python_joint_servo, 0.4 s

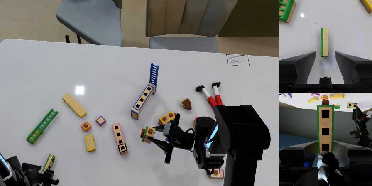R joints 3 129 36 65 -67 -37, 341 -69 171, 31 94 -16, -95 30 -9, 31. L joints 27 134 26 43 24 -141, 265 321 34, 48 -15 -86, -29 -96 0, 44. Camera 6 -11 1023, 50 -2 -86, -4 -100 1
right.servo_j([0.051, 2.260, 0.629, 1.132, -1.174, -0.640])
right.gripper.move(0.031)
left.servo_j([0.478, 2.347, 0.448, 0.743, 0.427, -2.459])
left.gripper.move(0.044)

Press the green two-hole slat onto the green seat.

right.gripper.move(0.000)
left.servo_j([0.476, 2.407, 0.475, 0.770, 0.426, -2.455])
left.gripper.move(0.000)
